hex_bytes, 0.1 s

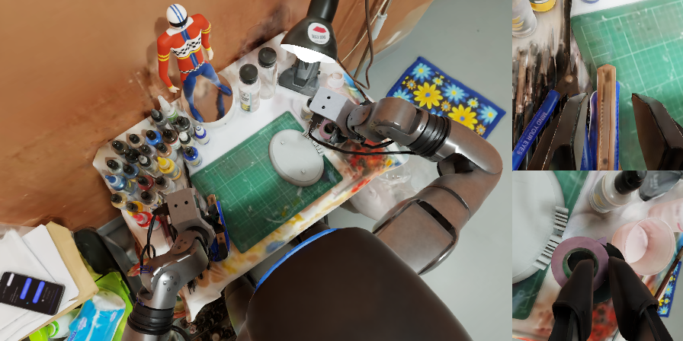R 168 645 277, -21 90 38, 48 -24 84, 11. L -105 663 90, 2 81 59, 94 -21 25, 31. Camera 739, 0 97 25, 100 0 0

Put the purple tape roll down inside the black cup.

7F48237F97D97F37F8FFF8028198338067E97F99E0
